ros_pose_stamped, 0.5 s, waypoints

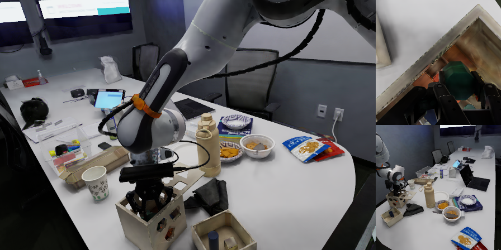R 502 324 84, -31 25 -92, 56 83 3, 37. Camera 37 523 613, 71 -56 -43, -65 -75 -10
pose: {position: {x: 0.5024, y: 0.3242, z: 0.0842}, orientation: {x: -0.285, y: -0.937, z: -0.076, w: 0.189}}
gripper: {position: 0.0373}

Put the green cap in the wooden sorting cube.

pose: {position: {x: 0.5057, y: 0.3275, z: 0.0716}, orientation: {x: -0.279, y: -0.941, z: -0.080, w: 0.176}}
gripper: {position: 0.0003}
